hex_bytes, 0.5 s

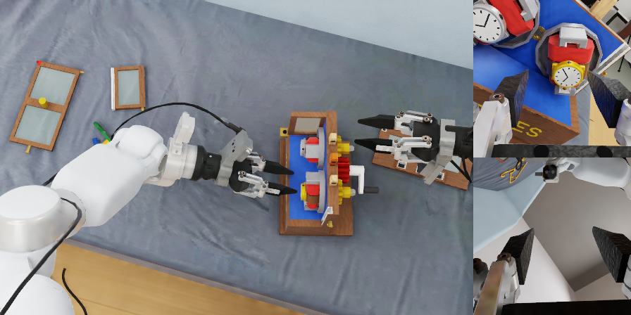R 206 1076 407, -97 16 17, -23 -52 -82, 55. L 102 1278 382, 96 24 -12, 3 -55 -83, 54. Camera 1417, 0 95 32, 100 0 0

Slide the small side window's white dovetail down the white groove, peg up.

8008008008008008006EE7BF613595ADD7C76DE129
